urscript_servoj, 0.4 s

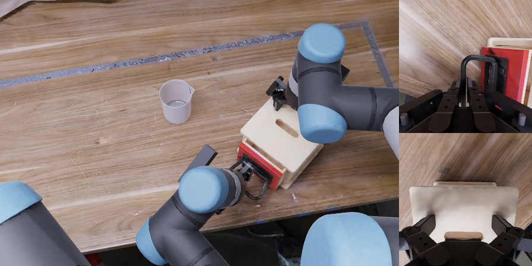R joints -194 -85 121 -126 -90 38, 476 -232 114, 1 0 -100, -79 -61 0, 85. L joints -240 -78 140 -177 -87 -97, 363 -85 61, 27 -35 -90, 55 -71 44, 8. Camera 14 71 1117, 42 -8 -90, -19 -98 0
servoj([-3.3896, -1.4784, 2.1098, -2.2067, -1.5725, 0.6645]) # right
rq_move(0) # right
servoj([-4.1926, -1.3623, 2.4366, -3.0929, -1.5102, -1.6943]) # left
rq_move(232) # left

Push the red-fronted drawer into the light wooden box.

servoj([-4.1845, -1.3156, 2.3749, -3.0720, -1.5140, -1.6877]) # left
rq_move(254) # left
